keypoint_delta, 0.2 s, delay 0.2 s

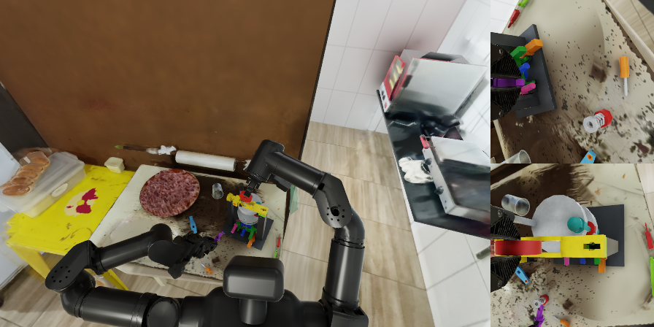R 26 835 602, -24 97 10, -42 -1 -91, 18. L -130 1008 451, 31 82 47, -76 -8 64, 9. Camera 1207, 1 73 68, 100 -2 0

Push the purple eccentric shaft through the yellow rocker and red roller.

R500500500492500484507500517 L516485507506499496493497509
